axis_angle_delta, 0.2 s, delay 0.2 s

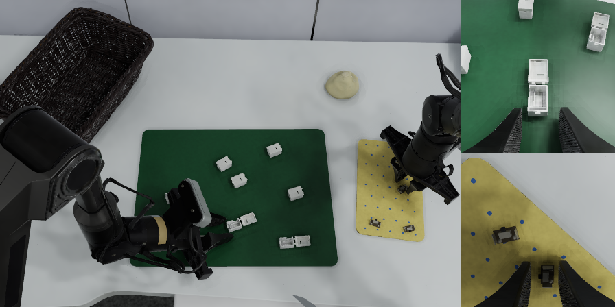R 313 -314 20, 2 -1 -100, -82 -58 -1, 22. L 220 23 15, 29 -75 -59, -93 -37 1, 29. Camera -120 -2 866, 50 1 -86, 1 -100 -1

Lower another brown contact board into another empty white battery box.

right position: -0.2 0.0 -0.5; rotation: 0.01 0.99 0.11 0.8; gripper: 2.3
left position: 0.3 -0.5 0.3; rotation: -0.57 -0.75 -0.34 1.1; gripper: 3.0
